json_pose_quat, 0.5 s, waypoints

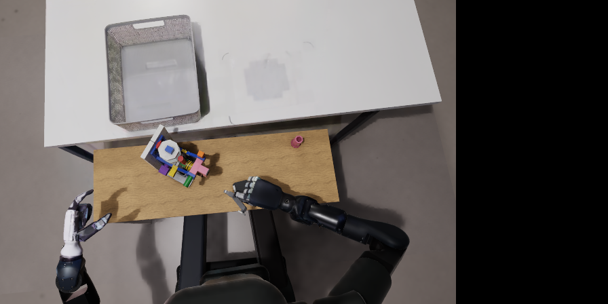R 291 -53 73, -10 88 -46, 34 47 82, 13, tips -54 93 158, -58 129 170, -48 91 112, -66 101 104, -85 106 97. L 322 307 183, 40 -91 8, 85 40 34, 67, tips -5 81 163, -6 166 169, 13 109 112, 26 107 111, 47 108 113. Camera 208 -24 1061, 22 -3 -97, -16 -99 -1
{"right": {"position": [0.291, -0.053, 0.073], "rotation": [0.133, -0.121, -0.847, -0.501], "gripper": 0.013, "thumb": [-0.054, 0.093, 0.158], "index": [-0.058, 0.129, 0.170], "middle": [-0.048, 0.091, 0.112], "ring": [-0.066, 0.101, 0.104], "little": [-0.085, 0.106, 0.097]}, "left": {"position": [0.322, 0.307, 0.183], "rotation": [0.676, 0.464, 0.494, -0.287], "gripper": 0.067, "thumb": [-0.005, 0.081, 0.163], "index": [-0.006, 0.166, 0.169], "middle": [0.013, 0.109, 0.112], "ring": [0.026, 0.107, 0.111], "little": [0.047, 0.108, 0.113]}}

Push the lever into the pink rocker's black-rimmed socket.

{"right": {"position": [0.286, -0.030, 0.111], "rotation": [0.250, -0.202, -0.688, -0.651], "gripper": 0.000}, "left": {"rotation": [0.677, 0.464, 0.494, -0.287], "gripper": 0.072, "thumb": [-0.005, 0.081, 0.164], "index": [-0.006, 0.165, 0.170]}}
